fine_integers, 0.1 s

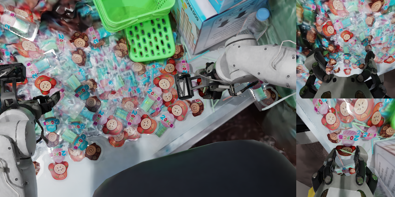R 374 -218 63, 2 26 -97, 99 -11 -1, 58. L 454 246 166, 55 -9 -83, -15 -99 0, 120. Camera 181 8 1123, 19 -5 -98, -27 -96 0
37411,-21849,6288,-21965,-19645,-2755,5758,45360,24575,16565,29561,-2287,8946,12020

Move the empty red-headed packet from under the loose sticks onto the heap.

37589,-20532,5703,-21275,-18919,-4520,5382,45360,24576,16565,29561,-2287,8946,12020
